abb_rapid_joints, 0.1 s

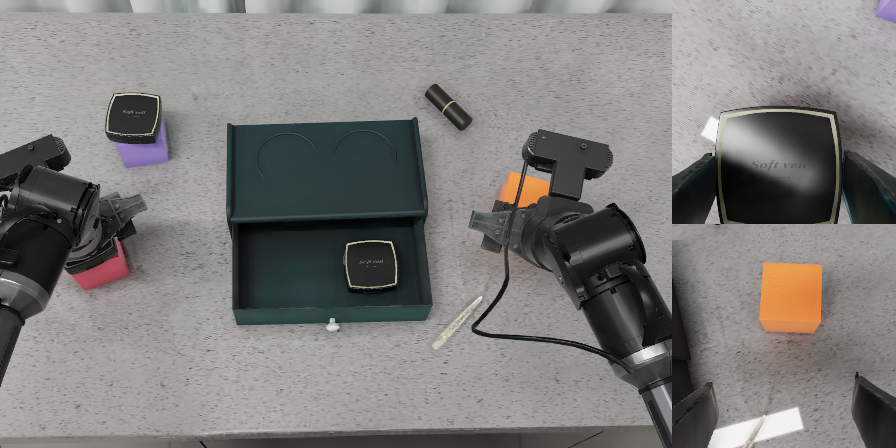R joints 19 76 -73 -16 66 35, 326 -247 144, 49 -13 -86, -25 -97 0, 73. L joints -12 91 -77 13 66 -47, 356 266 81, 30 19 -93, 45 -89 -3, 68. Camera -1 6 854, 43 -4 -90, -4 -100 3
T_ROB_R: MoveAbsJ [19.4,75.8,-73.3,-15.7,65.7,35.4], vmax, fine, tool0;
T_ROB_R: g_MoveTo 73.2;
T_ROB_L: MoveAbsJ [-12.1,90.8,-77.4,13.5,65.8,-46.9], vmax, fine, tool0;
T_ROB_L: g_MoveTo 67.7;

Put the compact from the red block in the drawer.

T_ROB_L: MoveAbsJ [-11.5,91.5,-78.3,12.3,66.2,-46.6], vmax, fine, tool0;
T_ROB_L: g_MoveTo 53.3;
